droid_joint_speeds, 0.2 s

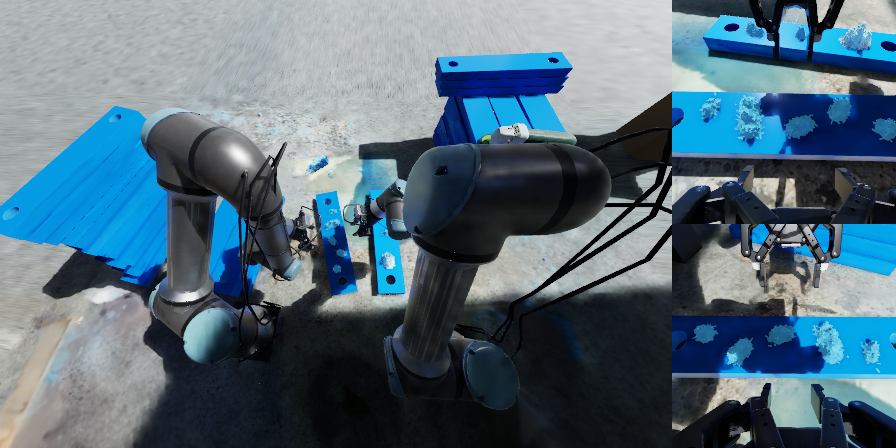R joints 95 -53 124 -154 -61 77, 433 -3 90, -14 48 -87, 96 28 0, 47. L joints 66 -44 146 -212 -112 -134, 383 173 77, 14 -47 -87, -96 -28 0, 88. Camera 73 -3 940, 41 9 -91, 11 -99 -5

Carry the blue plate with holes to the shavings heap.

[0.01, 0.16, -0.02, -0.15, 0.00, 0.01, 0.92, -0.01, 0.21, -0.07, -0.15, 0.00, -0.01, 0.00]
